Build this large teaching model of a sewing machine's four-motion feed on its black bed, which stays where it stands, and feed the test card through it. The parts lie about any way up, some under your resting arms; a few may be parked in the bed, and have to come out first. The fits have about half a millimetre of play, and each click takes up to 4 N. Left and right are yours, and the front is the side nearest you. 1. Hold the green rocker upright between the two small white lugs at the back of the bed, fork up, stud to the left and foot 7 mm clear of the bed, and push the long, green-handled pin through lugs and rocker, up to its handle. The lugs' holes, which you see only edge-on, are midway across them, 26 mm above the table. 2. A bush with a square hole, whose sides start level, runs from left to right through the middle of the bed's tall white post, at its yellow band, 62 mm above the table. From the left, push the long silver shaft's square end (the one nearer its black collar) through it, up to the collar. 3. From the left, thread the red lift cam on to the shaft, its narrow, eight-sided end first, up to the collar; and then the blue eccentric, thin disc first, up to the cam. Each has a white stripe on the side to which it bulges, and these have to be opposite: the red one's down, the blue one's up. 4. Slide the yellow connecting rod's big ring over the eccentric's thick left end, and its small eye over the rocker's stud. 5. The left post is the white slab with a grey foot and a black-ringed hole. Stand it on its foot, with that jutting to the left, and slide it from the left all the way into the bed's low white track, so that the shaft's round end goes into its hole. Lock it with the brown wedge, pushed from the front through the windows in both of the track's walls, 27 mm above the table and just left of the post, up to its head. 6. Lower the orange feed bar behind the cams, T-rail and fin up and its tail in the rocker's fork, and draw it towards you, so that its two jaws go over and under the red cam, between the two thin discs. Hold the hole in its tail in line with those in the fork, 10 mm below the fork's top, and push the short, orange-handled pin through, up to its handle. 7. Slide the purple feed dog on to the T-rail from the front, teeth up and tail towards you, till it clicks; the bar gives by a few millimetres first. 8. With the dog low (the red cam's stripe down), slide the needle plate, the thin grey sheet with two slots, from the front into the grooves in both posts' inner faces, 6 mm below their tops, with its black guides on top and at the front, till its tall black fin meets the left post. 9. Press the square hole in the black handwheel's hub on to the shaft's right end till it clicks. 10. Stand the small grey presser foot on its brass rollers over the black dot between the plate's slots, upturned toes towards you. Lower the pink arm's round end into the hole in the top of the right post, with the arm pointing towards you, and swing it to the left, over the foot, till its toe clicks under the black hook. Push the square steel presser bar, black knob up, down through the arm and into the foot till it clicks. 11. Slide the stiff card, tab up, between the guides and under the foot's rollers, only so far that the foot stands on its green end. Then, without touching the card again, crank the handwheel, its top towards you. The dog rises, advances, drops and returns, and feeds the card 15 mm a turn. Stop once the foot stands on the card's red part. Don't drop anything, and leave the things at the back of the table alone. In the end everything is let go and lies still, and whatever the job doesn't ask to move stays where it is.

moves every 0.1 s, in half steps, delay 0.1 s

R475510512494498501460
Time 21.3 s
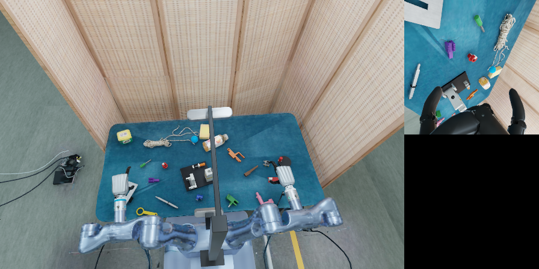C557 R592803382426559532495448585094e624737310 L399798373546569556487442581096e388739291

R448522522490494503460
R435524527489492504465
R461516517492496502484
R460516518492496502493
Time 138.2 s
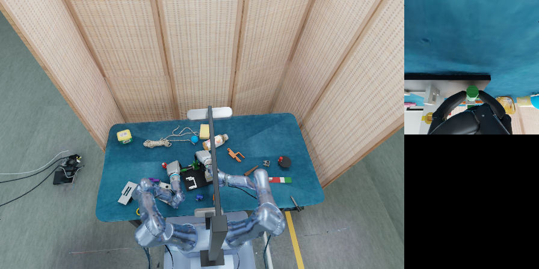C557 R487834411434572479471501596015e567764353 L464843404566571525465499594016e429758345

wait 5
L503500501
L504500500
L505500502
L505500502
L505500502
L507500501
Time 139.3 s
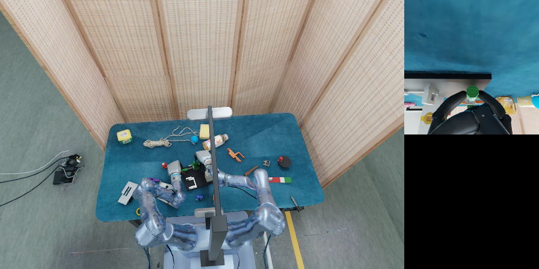C557 R487835411434572479471501596015e567764353 L465843404566571525465499594016e430759345

L500500500
hold
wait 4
L503500501
L505500502
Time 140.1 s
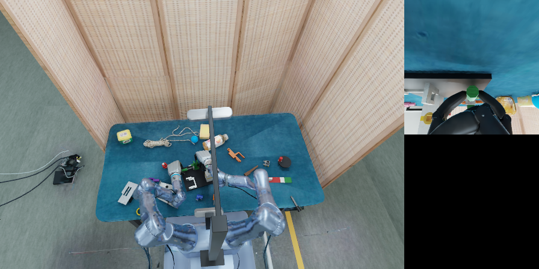C557 R487835411434572479471501596015e567764353 L465843404566571525465499594016e430759345

L505500502
L505500502
L505500502
L505500502
L504500500
L504500500
L504500500
L504500500
L504500500
L504500500
L504500500
L504500500
R499502498 L502500499
R499504498
hold
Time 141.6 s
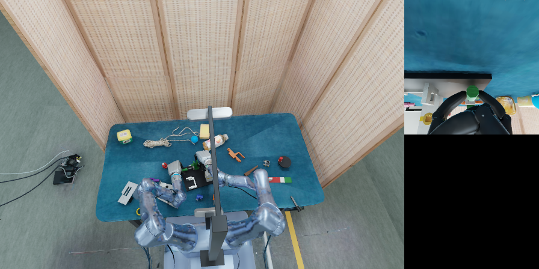C557 R487835411434573479471501596015e567764353 L465844404566571526465499594016e431759345

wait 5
L503500501
L505500502
L508500502
L509500504
L500500500
L500500500
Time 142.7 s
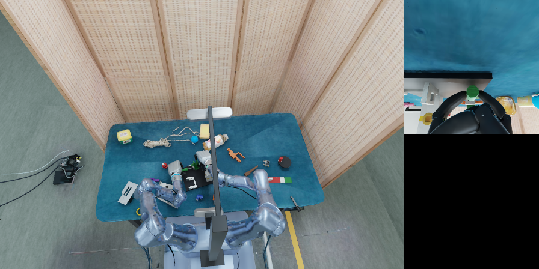C557 R487835411434573479471501596015e567765353 L466844404566571526465499594016e431759345

hold
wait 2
R499500498500500500524
R499500498500500500524
R499500498500500500514
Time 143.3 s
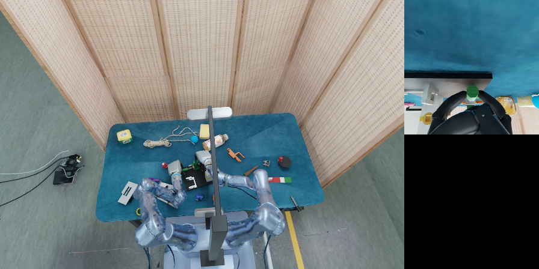C557 R487835411434573479471501596021e567765353 L466844404566571525465499594016e431759345

hold
hold
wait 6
L503500501
L505500502
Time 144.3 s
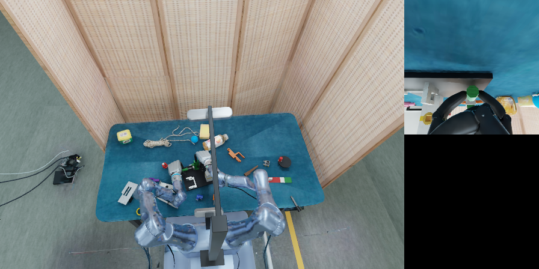C557 R487835411434573479471501596028e566765353 L466843405566571525465499594016e431759345

L508500502
L508500502
L508500502
L508500502
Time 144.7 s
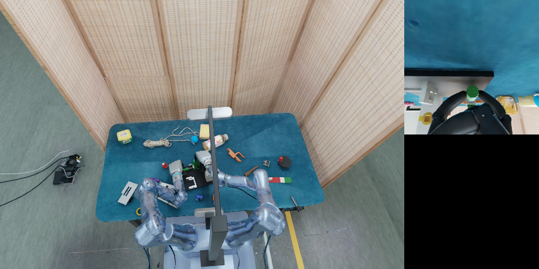C557 R487835411434573479471501596028e566765353 L468843405566571525465499594016e432759346

L508500502
L508500502
L506500503
L506500503
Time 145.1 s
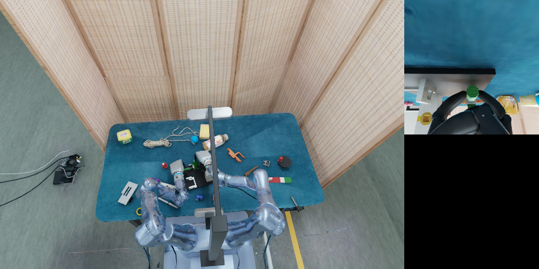C557 R487835411434573479471501596028e566765353 L469843406566571525465499594016e433759346

L506500503
L506500503
L506500503
L506500503
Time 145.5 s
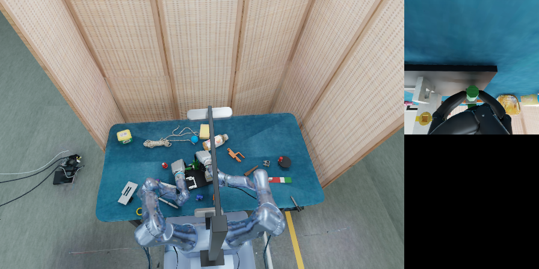C557 R487835411434573479471501596028e566765353 L471843406566570525465499594016e435760346

L506500503
L506500503
hold
L500500500
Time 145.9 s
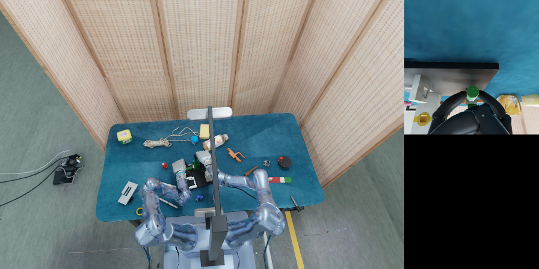C557 R487835411434573479471501596028e566765353 L473843407566571525465499594016e436760346

hold
L499498498
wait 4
L502498499
L503498501
L505498502
L505500502
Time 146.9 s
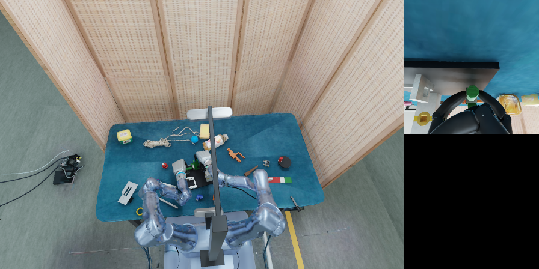C557 R487835411434573479471501596028e566765353 L473843407566571525465499594016e436760346

L500500500
L500500500
hold
hold
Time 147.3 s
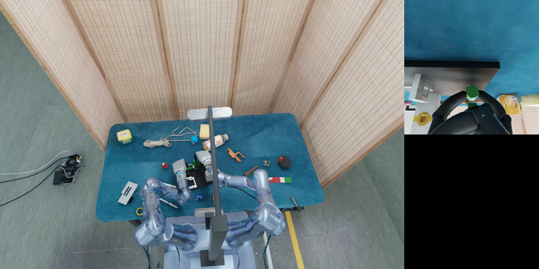C557 R487835411434573479471501596028e566765353 L473843407566571525465499594016e436760346

L503500501
L505500502
L504500503
hold
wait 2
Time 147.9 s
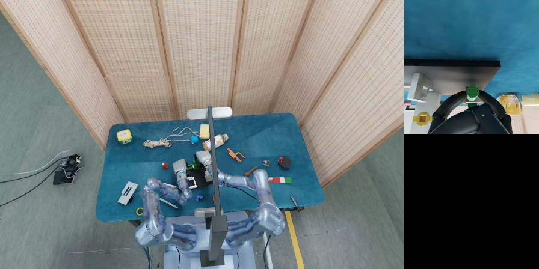C557 R487835411434573479471501596028e566765353 L474843407566571525465499594016e437760346

hold
hold
L500502500
L503502501
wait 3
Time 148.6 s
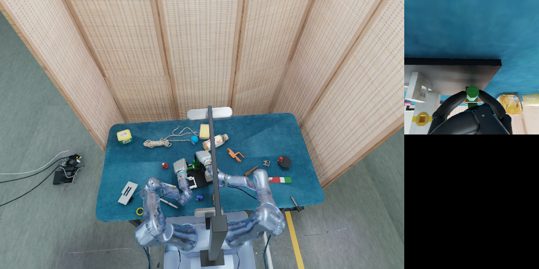C557 R487835411434573479471501596028e566765353 L474843407566571525465499594016e437760346

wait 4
L502500499
L502500499
L502502499
L500502500
L500500500
hold
hold
L503500501
hold
L503500501
L500500500
